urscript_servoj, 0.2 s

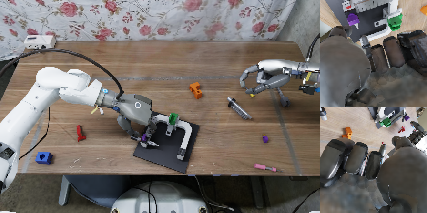R joints 44 -82 -127 -77 44 46 40, 493 -283 264, -31 66 -68, -95 -22 22, 20, tips -49 -139 237, -47 -166 236, -18 -133 140, 0 -134 138, 15 -145 126. L joints 16 43 42 -86 43 -75 -20, 402 56 136, 3 -9 -100, 23 -97 10, 27, tips -61 146 218, -62 181 219, -27 150 121, -12 153 121, 8 162 108. Camera 32 1 866, 55 -1 -84, -1 -100 0
servoj([0.7617, -1.4318, -2.2228, -1.3431, 0.7616, 0.7954, 0.6902]) # right
rq_move(203) # right
set_thumb([-0.049, -0.139, 0.237]) # right
set_index([-0.047, -0.166, 0.236]) # right
set_middle([-0.018, -0.133, 0.140]) # right
set_ring([0.000, -0.134, 0.138]) # right
set_little([0.015, -0.145, 0.126]) # right
servoj([0.2799, 0.7547, 0.7264, -1.5091, 0.7482, -1.3030, -0.3548]) # left
rq_move(182) # left
set_thumb([-0.061, 0.146, 0.218]) # left
set_index([-0.062, 0.181, 0.219]) # left
set_middle([-0.027, 0.150, 0.121]) # left
set_ring([-0.012, 0.153, 0.121]) # left
set_little([0.008, 0.162, 0.108]) # left

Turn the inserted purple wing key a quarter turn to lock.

servoj([0.7671, -1.4313, -2.2358, -1.3403, 0.7636, 0.7977, 0.6884]) # right
rq_move(195) # right
set_index([-0.047, -0.165, 0.236]) # right
servoj([0.2803, 0.7563, 0.7313, -1.5133, 0.7468, -1.3003, -0.3563]) # left
rq_move(177) # left
set_index([-0.061, 0.181, 0.219]) # left
